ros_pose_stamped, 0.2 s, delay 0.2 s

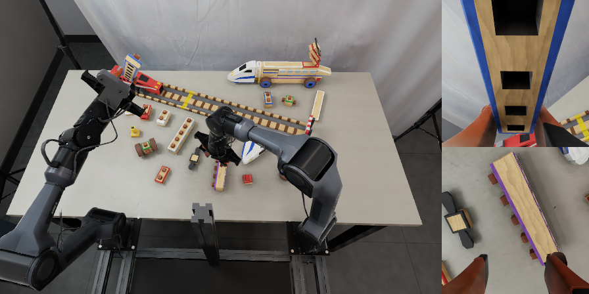R 221 -7 117, 2 9 -100, -55 -83 -9, 51. L 319 223 383, 96 -23 -13, -26 -77 -58, 31. Camera -192 -49 903, 50 3 -86, 3 -100 -2
right_pose: {position: {x: 0.2214, y: -0.0067, z: 0.1170}, orientation: {x: -0.956, y: 0.288, z: 0.004, w: 0.048}}
right_gripper: {position: 0.0506}
left_pose: {position: {x: 0.3186, y: 0.2230, z: 0.3835}, orientation: {x: -0.681, y: 0.315, z: -0.649, w: 0.129}}
left_gripper: {position: 0.0310}

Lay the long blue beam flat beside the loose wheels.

right_pose: {position: {x: 0.1919, y: -0.0286, z: 0.1600}, orientation: {x: -0.922, y: 0.337, z: 0.121, w: 0.148}}
right_gripper: {position: 0.0507}
left_pose: {position: {x: 0.3141, y: 0.1722, z: 0.4101}, orientation: {x: -0.561, y: 0.337, z: -0.747, w: 0.119}}
left_gripper: {position: 0.0179}
